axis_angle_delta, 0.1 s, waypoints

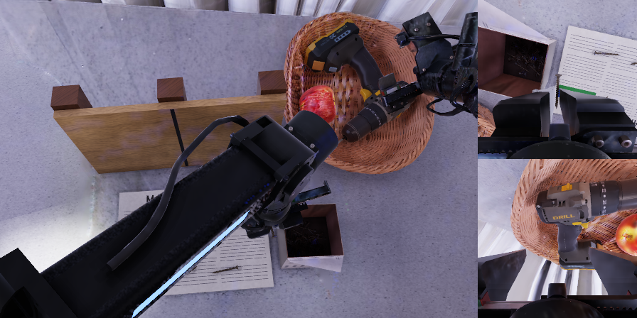R 570 -313 128, 63 9 -77, -36 91 -19, 83. L 306 -57 118, 0 -9 -100, -27 96 -9, 5. Camera 143 0 709, 42 -1 -91, -1 -100 1

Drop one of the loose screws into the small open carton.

right position: 0.0 0.0 0.0; rotation: 0.38 0.35 0.85 0.3; gripper: 8.4
left position: -1.2 -6.2 -0.1; rotation: -0.05 -0.31 -0.95 16.5; gripper: 0.0
